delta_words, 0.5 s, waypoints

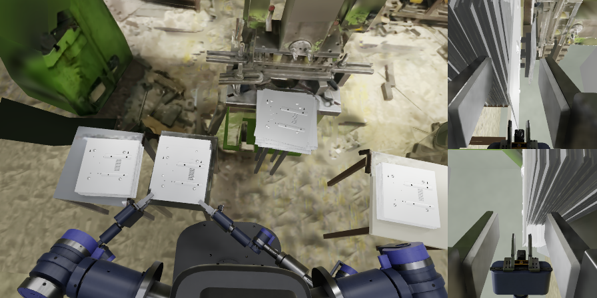R -81 1241 214, -77 1 64, 0 100 0, 30. L -316 1241 246, 70 1 71, 1 -100 0, 30. Camera 1347, 2 93 36, 100 -2 0

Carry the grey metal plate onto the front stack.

R left 5 up 2 away 4 tipaway 0 open 1 L right 4 away 4 tipaway 0 close 1
